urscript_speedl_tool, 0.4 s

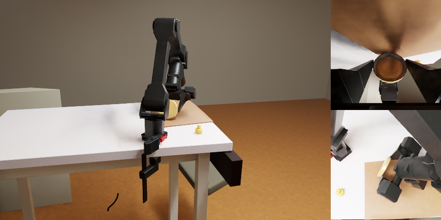R 13 405 1164, -17 73 -67, 97 0 -25, 74. Camera 447, 0 33 94, 100 0 0

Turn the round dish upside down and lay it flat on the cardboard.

speedl(in_tool([0.035, -0.001, -0.007, 0.00, 0.00, 0.00]), a=5)
rq_move(46)
